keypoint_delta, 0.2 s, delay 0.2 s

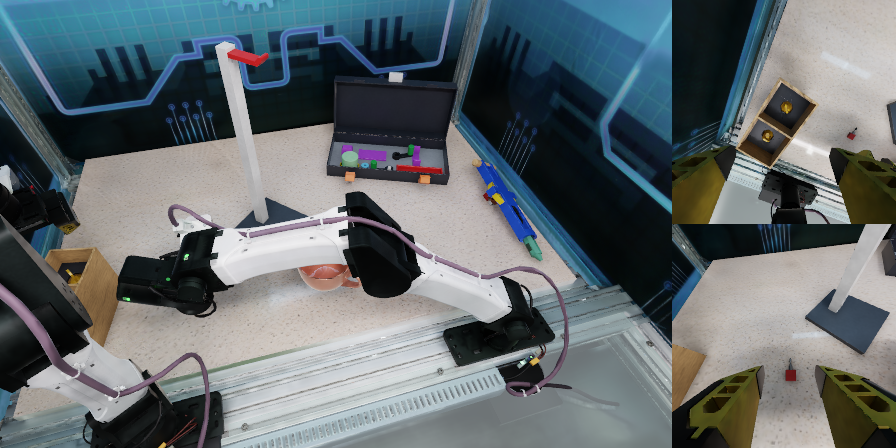R -249 593 430, -23 60 77, 97 6 24, 54. L -476 466 373, -16 97 20, 80 0 60, 93. Camera 694, 0 75 66, 100 0 0

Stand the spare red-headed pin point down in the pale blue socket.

R494533486514491513506483508 L500500500500500500500500500
